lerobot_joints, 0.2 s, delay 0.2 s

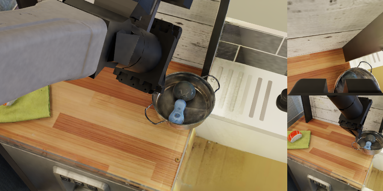R joints -9 89 49 -16 11 -2, 331 -89 60, 51 -28 -81, -23 -96 19, 4. Camera 15 -171 596, 48 16 -86, 32 -95 0
{"j1.pos": -9.2, "j2.pos": 89.2, "j3.pos": 49.5, "j4.pos": -16.2, "j5.pos": 11.2, "j6.pos": -2.4, "grip.pos": 5}

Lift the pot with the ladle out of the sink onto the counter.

{"j1.pos": -1.1, "j2.pos": 92.5, "j3.pos": 50.7, "j4.pos": -17.9, "j5.pos": 18.9, "j6.pos": 11.7, "grip.pos": 0}
